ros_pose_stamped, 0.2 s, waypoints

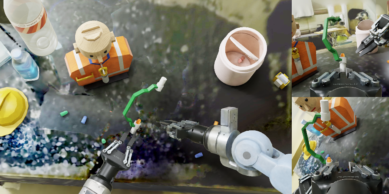R 430 -76 110, 50 65 -57, 19 -73 -66, 26. L 427 4 88, 75 -63 -20, -65 -74 -13, 15. Camera 160 19 1231, 30 -6 -95, -19 -98 0
right_pose: {position: {x: 0.4296, y: -0.0761, z: 0.1102}, orientation: {x: -0.886, y: 0.012, z: -0.280, w: 0.371}}
right_gripper: {position: 0.0255}
left_pose: {position: {x: 0.4269, y: 0.0036, z: 0.0882}, orientation: {x: 0.708, y: -0.312, z: 0.609, w: 0.174}}
left_gripper: {position: 0.0148}

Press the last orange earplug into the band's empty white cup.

right_pose: {position: {x: 0.4233, y: -0.1223, z: 0.0988}, orientation: {x: -0.928, y: 0.085, z: -0.248, w: 0.265}}
right_gripper: {position: 0.0264}
left_pose: {position: {x: 0.4281, y: 0.0054, z: 0.0872}, orientation: {x: 0.709, y: -0.312, z: 0.609, w: 0.172}}
left_gripper: {position: 0.0000}
